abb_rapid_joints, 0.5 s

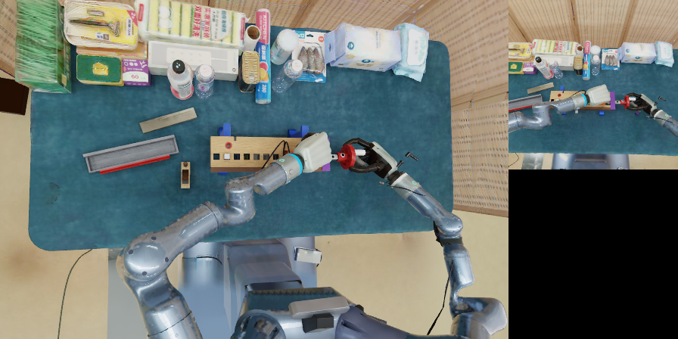R joints 8 -103 80 -74 104 35 -155, 419 -201 145, 13 98 18, 88 -3 -47, 71, tips -23 84 131, -36 141 143, -40 78 98, -55 78 85, -68 79 71. L joints -66 -88 -36 -82 -52 -1 -195, 421 -57 157, 1 -7 -100, 30 -95 7, 0, tips -9 101 104, 11 106 141, 17 79 86, 33 80 75, 51 81 71. Camera 352 246 948, 4 -20 -98, -1 -98 20
T_ROB_R: MoveAbsJ [8.4,-103.2,80.4,-74.0,104.3,34.8,-155.0], vmax, fine, tool0;
T_ROB_R: g_MoveTo 71.0;
T_ROB_R: Set_thumb [-22.8,84.2,131.1];
T_ROB_R: Set_index [-35.8,140.7,142.6];
T_ROB_R: Set_middle [-39.7,78.3,98.5];
T_ROB_R: Set_ring [-54.5,77.6,84.6];
T_ROB_R: Set_little [-68.3,79.2,70.8];
T_ROB_L: MoveAbsJ [-66.0,-87.6,-35.6,-81.7,-51.5,-1.4,-194.9], vmax, fine, tool0;
T_ROB_L: g_MoveTo 0.0;
T_ROB_L: Set_thumb [-8.5,101.2,103.7];
T_ROB_L: Set_index [10.9,106.4,140.9];
T_ROB_L: Set_middle [16.7,79.3,86.4];
T_ROB_L: Set_ring [32.8,80.2,75.2];
T_ROB_L: Set_little [51.2,80.7,70.5];

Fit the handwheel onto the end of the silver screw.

T_ROB_R: MoveAbsJ [8.6,-103.4,78.9,-75.8,102.1,32.7,-152.2], vmax, fine, tool0;
T_ROB_R: g_MoveTo 24.5;
T_ROB_R: Set_thumb [-23.0,83.5,131.7];
T_ROB_L: MoveAbsJ [-66.2,-87.6,-35.1,-81.7,-51.7,-0.7,-195.0], vmax, fine, tool0;
T_ROB_L: Set_thumb [-8.4,101.2,104.3];
T_ROB_L: Set_index [10.9,105.8,140.6];
T_ROB_L: Set_little [51.2,80.7,70.4];
